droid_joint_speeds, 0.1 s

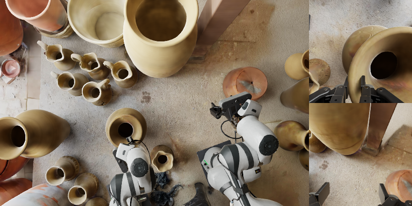R joints -5 -63 -5 -159 0 124 -9, 352 -355 592, 49 0 -87, 0 -100 0, 89. L joints 12 -57 -51 -158 -35 116 -105, 287 119 427, 16 13 -98, 98 9 17, 23. Camera 410 -59 1612, 4 0 -100, -35 -94 -1

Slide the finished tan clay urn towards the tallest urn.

[0.00, 0.00, 0.00, 0.00, 0.00, 0.00, 0.00, 0.00, 0.22, 0.08, 0.05, 0.02, 0.00, 0.01, 0.26, 1.00]
